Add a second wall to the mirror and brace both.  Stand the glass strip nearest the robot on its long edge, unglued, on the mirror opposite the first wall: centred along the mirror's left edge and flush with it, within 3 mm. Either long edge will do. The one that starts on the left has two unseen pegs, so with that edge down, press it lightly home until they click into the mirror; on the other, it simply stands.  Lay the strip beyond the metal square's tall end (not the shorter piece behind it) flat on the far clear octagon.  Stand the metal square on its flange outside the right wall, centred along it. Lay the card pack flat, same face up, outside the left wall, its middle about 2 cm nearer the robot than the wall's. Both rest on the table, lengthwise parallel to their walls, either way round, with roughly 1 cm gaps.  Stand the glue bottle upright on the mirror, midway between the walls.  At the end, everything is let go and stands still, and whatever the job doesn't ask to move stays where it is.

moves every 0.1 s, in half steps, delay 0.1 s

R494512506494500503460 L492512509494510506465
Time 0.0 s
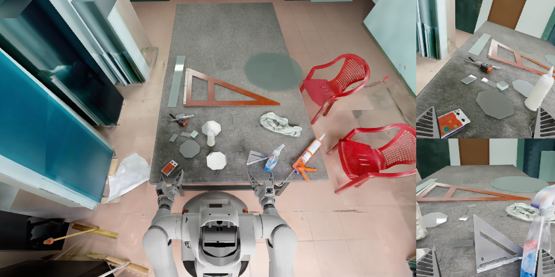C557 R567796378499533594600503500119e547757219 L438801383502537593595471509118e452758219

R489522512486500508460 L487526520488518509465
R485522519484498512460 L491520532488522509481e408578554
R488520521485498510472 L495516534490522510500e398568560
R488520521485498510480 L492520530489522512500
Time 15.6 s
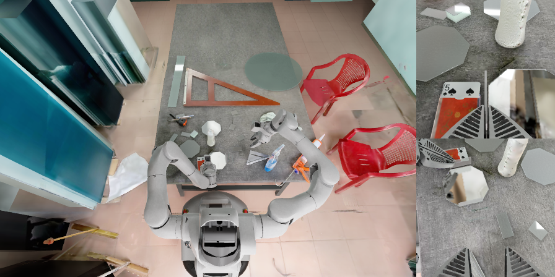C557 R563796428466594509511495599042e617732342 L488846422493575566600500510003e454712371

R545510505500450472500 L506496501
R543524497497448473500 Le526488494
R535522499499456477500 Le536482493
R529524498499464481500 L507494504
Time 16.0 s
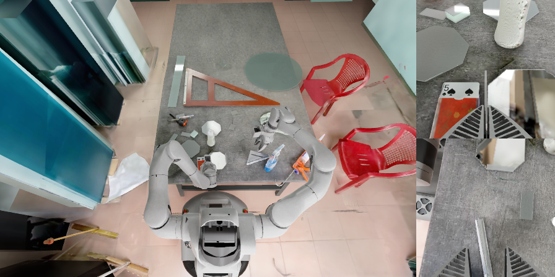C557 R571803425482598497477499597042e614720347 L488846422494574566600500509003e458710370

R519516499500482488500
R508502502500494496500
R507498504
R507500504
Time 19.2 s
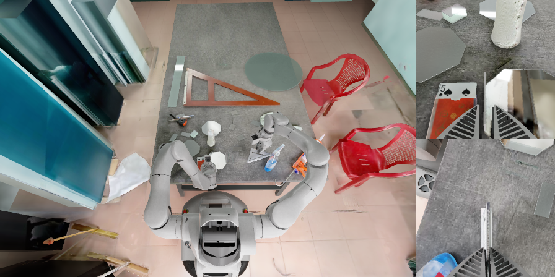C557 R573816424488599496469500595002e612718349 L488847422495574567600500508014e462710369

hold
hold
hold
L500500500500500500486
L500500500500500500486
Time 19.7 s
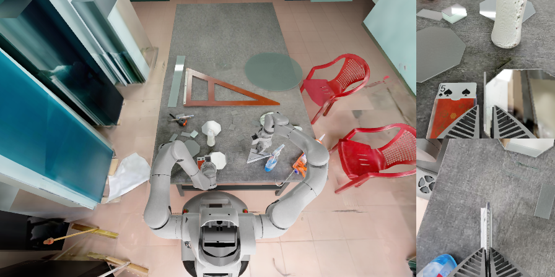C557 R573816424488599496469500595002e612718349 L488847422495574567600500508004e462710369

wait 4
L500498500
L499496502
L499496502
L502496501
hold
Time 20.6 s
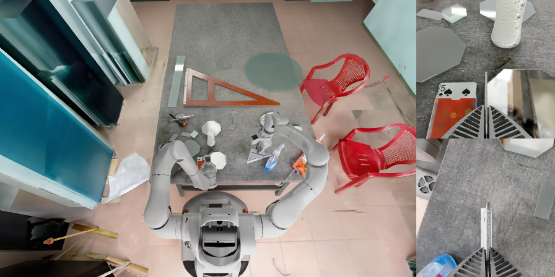C557 R572816424488599496469500595002e612718349 L489847422495574567600499508003e462709369

L499500502
hold
L499502502
L499502502499500502514
L498502499499500502514
L498502499499500502512
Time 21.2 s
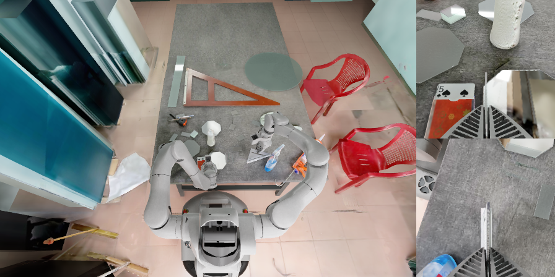C557 R572816424488599496469500595002e612718349 L489847422495574567600499508013e462709369

L496502500
hold
hold
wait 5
L500500500500500500486
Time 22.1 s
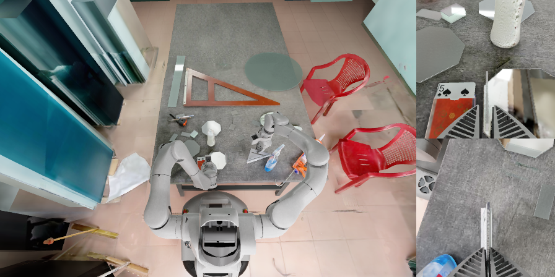C557 R572816424488599496469500595002e612718349 L489847422495574567600500508014e462709369

L500500500500500500486
hold
hold
hold
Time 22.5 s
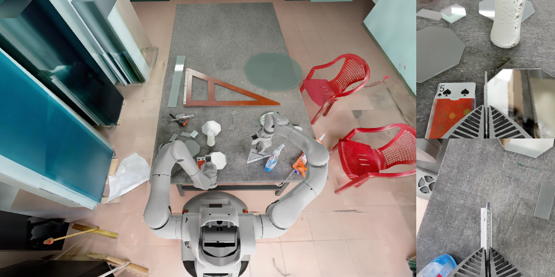C557 R572816424488599496469500595002e612718349 L489847422495574567600500508003e462709369

hold
L500498500
L500496500
L499496497
L497498496
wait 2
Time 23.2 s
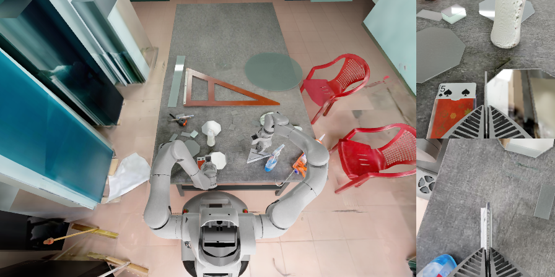C557 R572816424488599496469500595002e612718349 L488847422495574567600500508003e462709369

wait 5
L503500502
L503502502
hold
L503504499500500500514
L502504497500500500505
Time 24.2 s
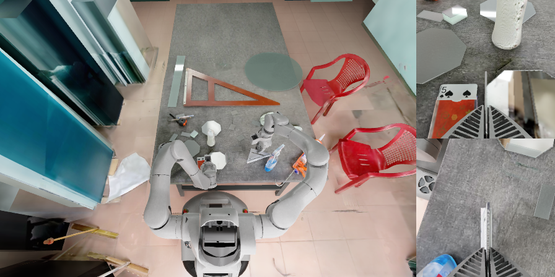C557 R572816424488599496469500595002e612718349 L488847422495574567600500508003e462709369

L502502497
hold
hold
hold
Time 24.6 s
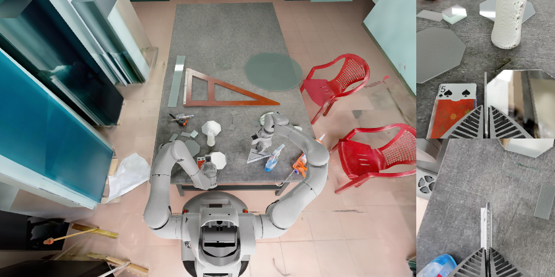C557 R572816424488599496469500595002e612718349 L488847422495574567600500508004e462709369

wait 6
L500500500500500500512
L500500500500500500512
L500500500500500500508
hold
hold
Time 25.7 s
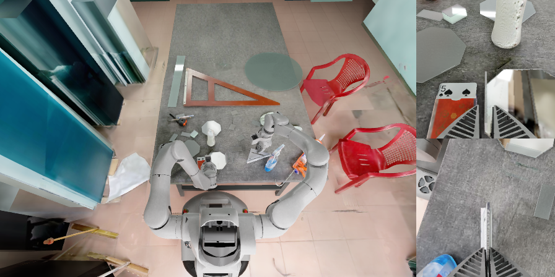C557 R572816424488599496469500595002e612718349 L488847422494574567600500508014e462708369

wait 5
R510496519504500500498 L502476485
R520492539510500499498 L503452470
R536484566518500496498 L509428508508508498540
R544480584521500496498 L510416547517514498540
R540482575518502496498 L508420587522520498540
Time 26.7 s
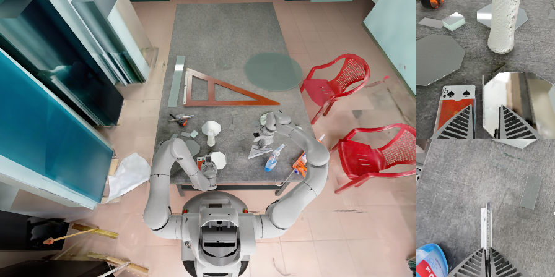C557 R578813436489599506469491594002e612718349 L490836422498571570600499503050e462702368

R532490557515500497498 L512430610524524498536
R518496529508500498498e499488502 L509436620525524500525
R509500509e497484501 L510438618525524500511
R503496504 L507448598522520498500
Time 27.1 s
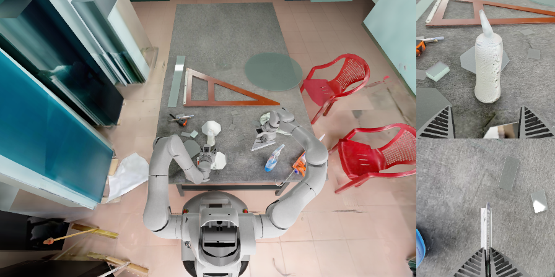C557 R581812442490599512469485594002e611717350 L492825441510560579599499488083e460697367

R503496504 L504458578515516497500e468500505
R503502499 L502476542507508499500e473500503
R504502497 L493492517
L498500503
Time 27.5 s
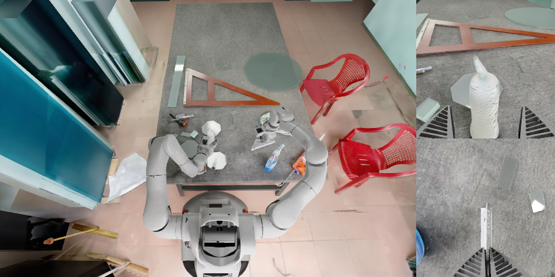C557 R582812443490599513469485594002e611716350 L493818454518552583598500479084e456696368

hold
hold
hold
hold
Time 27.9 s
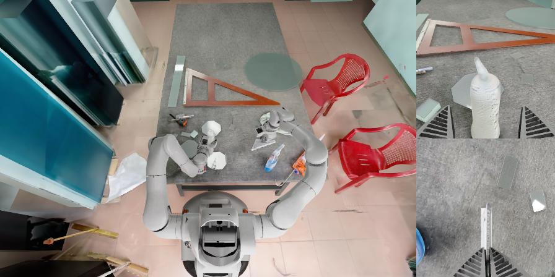C557 R582812442490599513469485594002e611716350 L493818454518552583598500479084e456697368

hold
L504518530
L511536559
L510548572
L511552570e489564512
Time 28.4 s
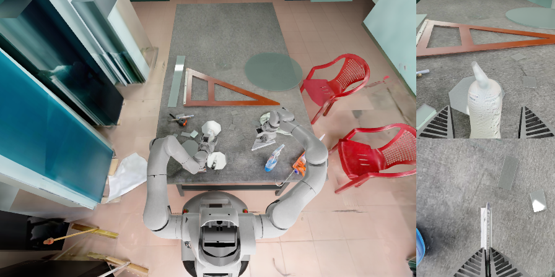C557 R582812442490599513469485594002e611716350 L495821462518552583598500479084e456701369

L507536541e486544508
L491524516
L496510503500500500460
L500502500500500500460
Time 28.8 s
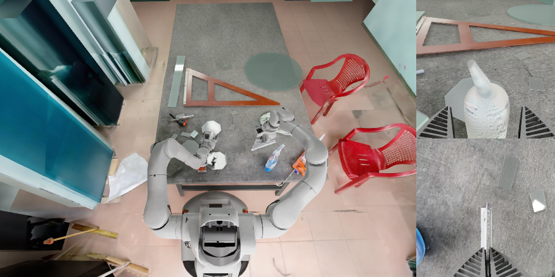C557 R582812442490599513469485594002e611716350 L496827469518552583598500479075e454708370

L501500498500500500460
L500500500500500500460
L500500500500500500460
L500500500500500500460
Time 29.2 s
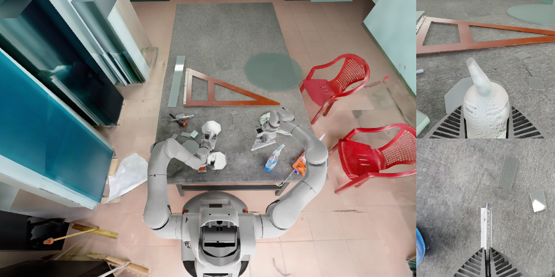C557 R582812442490599513469485594002e611716350 L496827469518552583598500479052e454707370

hold
L500472500
L500444500
L497452505
L497476505e482486499
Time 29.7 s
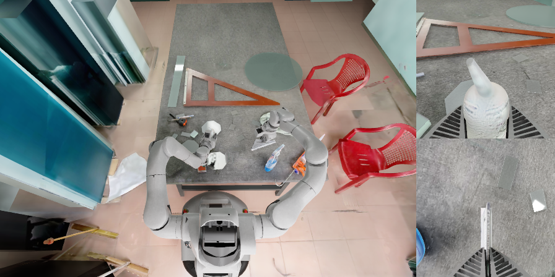C557 R582812442490599513469485594002e611716350 L497822469518553583598500478052e453704370

L496496503e486500501
hold
hold
hold
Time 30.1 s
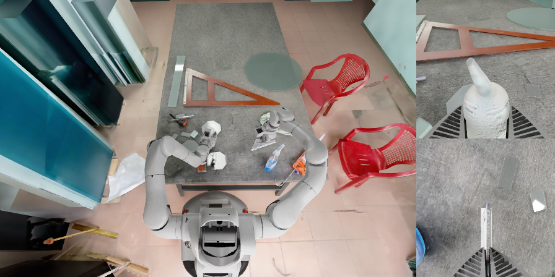C557 R582812442490599513469485594002e611716350 L496820469518552583598500479052e452702370

hold
L507500467
L517498434500504500490
L531494396501506498490
L536490378501506498490
L540492367501506498490e528498495
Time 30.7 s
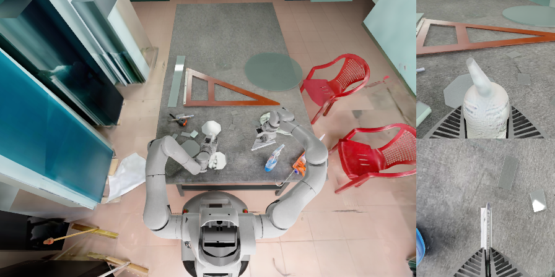C557 R582812442490599513469485594002e611716350 L500821451520553583597500477052e455701369

L539492368500506500490e542504494
L525520406
L519540446498504499490
L508534477
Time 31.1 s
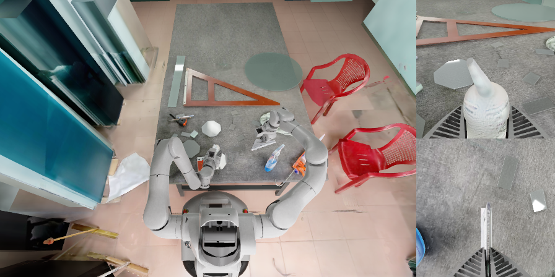C557 R582812442490599513469485594002e611716350 L505823432522553582597501474052e461703368

L508518491
L503508499e518508496
L502504501e518506496
L504500500501502498528
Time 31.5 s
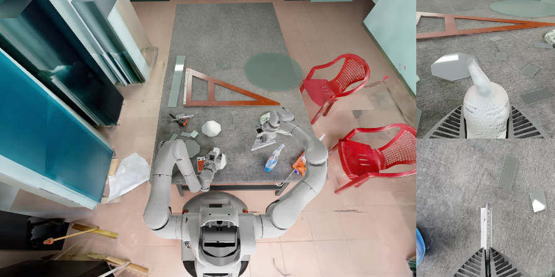C557 R582812442490599513469485594002e611716350 L505826431522553582597500474052e464707368

L504498500501500498528
L502498501500500500526
L503498499500500500506
hold
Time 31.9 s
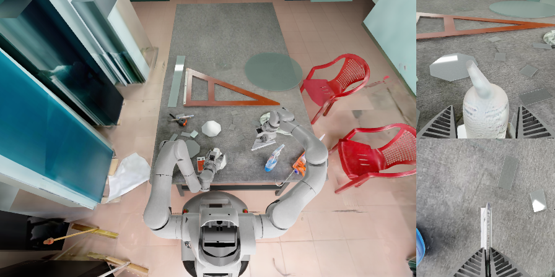C557 R582812442490599513469485594002e611716350 L506826431523553582596500473077e465707368

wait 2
L492486473
L486476447
L515486424498498499514
L545502411496496500514
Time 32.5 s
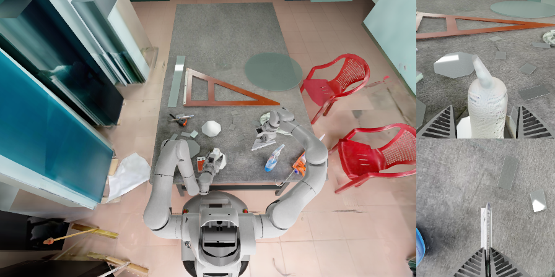C557 R582812442490599513469485594002e611716350 L504824425521553582597500475080e469706367

L587528430488492500508
L614544456486490501500
L615538503485488503500
L615528528482486504500
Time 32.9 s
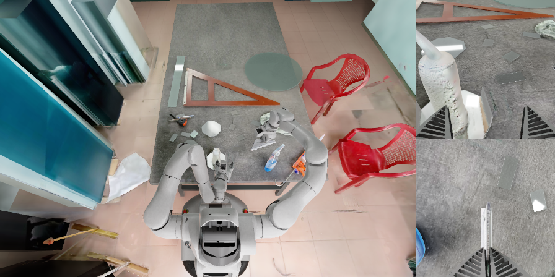C557 R582812442490599513469485594002e611716350 L525829414515560578598498483089e483707361

L599522565482484504500e513504493
L588522584482484504500e522518489
L563530600485486503500
L531548609487486502500
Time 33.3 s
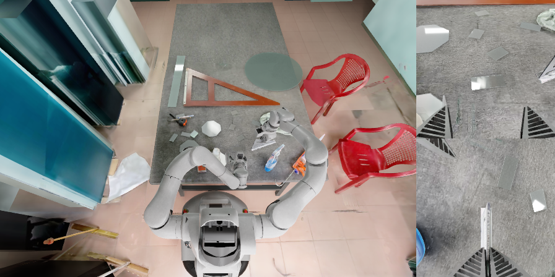C557 R582812442490599513469485594002e611716350 L541832427506569572600499493089e485709360

L506552591489490503500
L501546567490492501500e496568503
L499530534493496501500e490546506
L484524507
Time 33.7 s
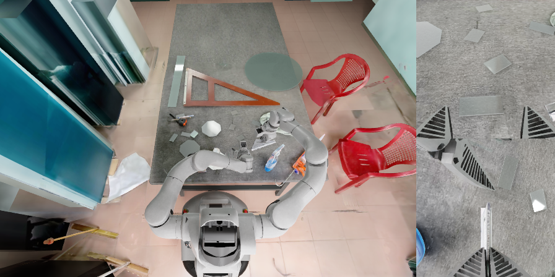C557 R582812442490599513469485594002e611716350 L545839444501573568600499499089e486719359

L494508499
L498504499
L498504499
hold
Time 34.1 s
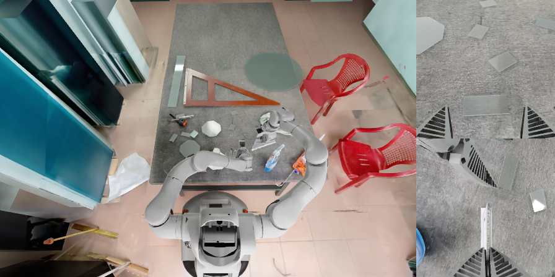C557 R582812442490599513469485594002e611716350 L543841444500574567600500500089e486722360

hold
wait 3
L498518515504498500500
L499536531507496499500
L504550534507494499500
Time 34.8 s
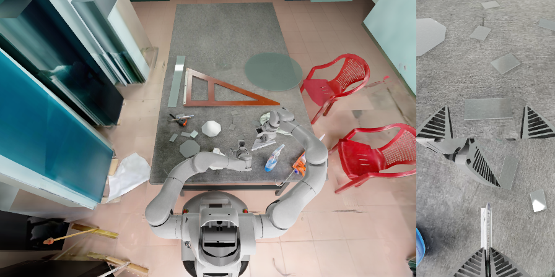C557 R582812442490599513469485594002e611716350 L542843447499573569600500502089e487725358

L506550531504494500500
L508538511e519556470
L507524495e501532489
L498518492
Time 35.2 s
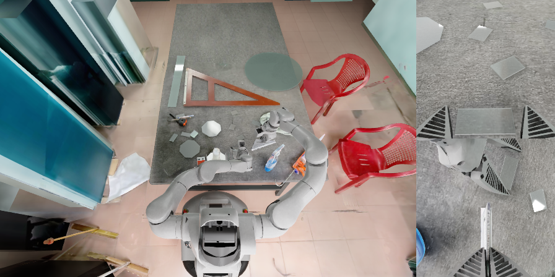C557 R582812442490599513469485594002e611716350 L543850452497570571600500504089e492736352

L497512498
L500506500
L504504497
L504502497
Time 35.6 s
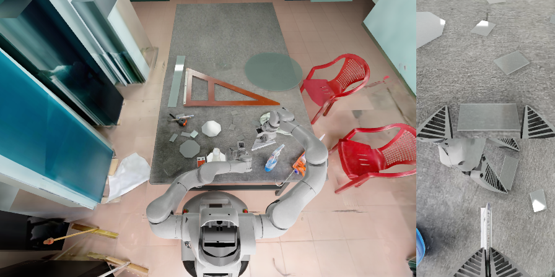C557 R582812442490599513469485594002e611716350 L542852452496571571600500505089e492738352

L504502500
L504502500503502499460
L504502497500502500460e494504503
L499502497500500500460
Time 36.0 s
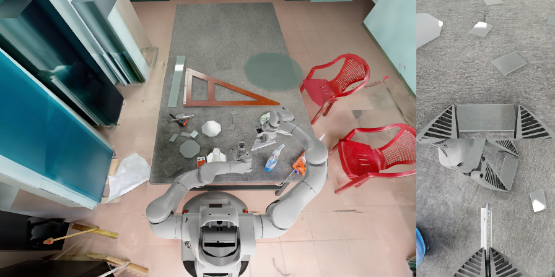C557 R582812442490599513469485594002e611716350 L543852453497570571600500504072e492738351

L497504498500500500460
L499502497500500500460
L499502497500500500460
L499478497
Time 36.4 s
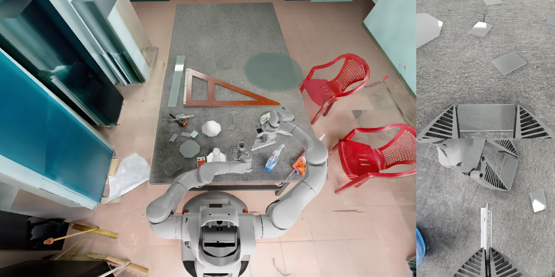C557 R582812442490599513469485594002e611716350 L543852453497570571600500504071e491737353

L499452497
L501456507
L499476513
L500492504
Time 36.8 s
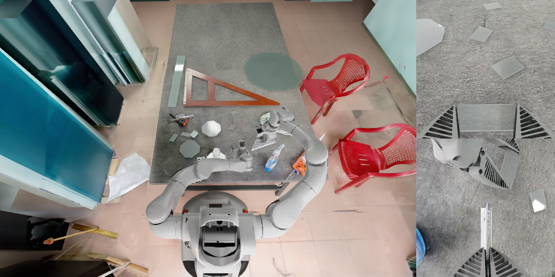C557 R582812442490599513469485594002e611716350 L543847452497570571600500504071e489734356

L501494503
L503492504
L502492505
L503494504
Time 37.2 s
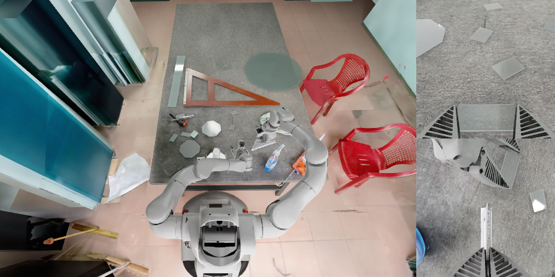C557 R582812442490599513469485594002e611716350 L543847452497570571600500504070e488733356

L501496503500498500460
L501498503500500500460
L502502497500500500460
L502504497500500500460
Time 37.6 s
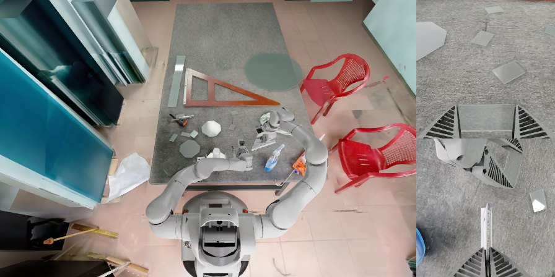C557 R582812442490599513469485594002e611716350 L543846452497570571600500505068e489733356

hold
hold
hold
hold
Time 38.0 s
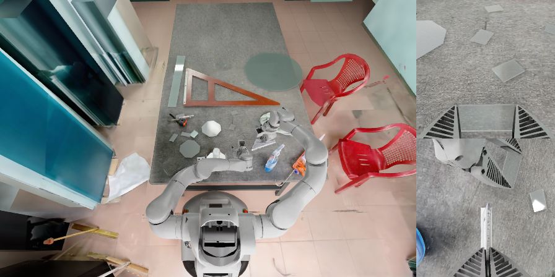C557 R582812442490599513469485594002e611716350 L543846452497570571600500505068e488733356

R482502492498486499498 L490488526500504500490
R461504483497472498498 L480476553500508500490
R442506472495456497498 L464458590502512501490
R430508465493446496498 L456448611503516499490
R425508462491442495498 L438446619504516500490e448474535
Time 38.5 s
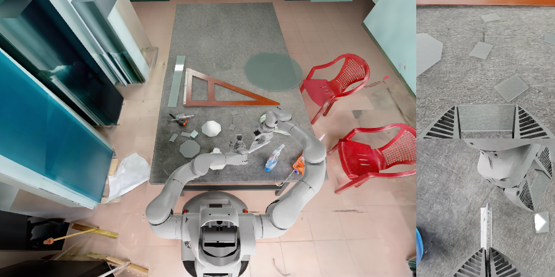C557 R574812438489599508449488585002e609716352 L539842464502570571600499497068e484730360

R424506464491442495498 L426452616504516500490
R425506467493442496498 L403480595502516501490
R426508465494442494498e454492534 L386496581502516501490
R426508465494442494498e446490534 L373518555502516501490e395498535
